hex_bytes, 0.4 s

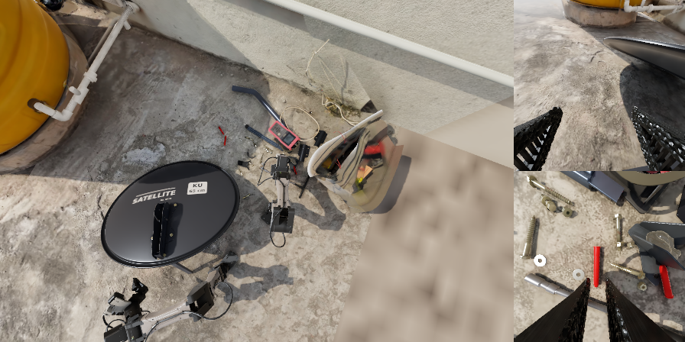R 134 1264 235, 2 93 36, 100 0 -7, 24. L -583 1004 -364, -59 55 59, 69 -4 72, 94. Camera 1301, 0 99 17, 100 0 0

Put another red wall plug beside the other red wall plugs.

7CD806887800808800BE9800800800800800800000
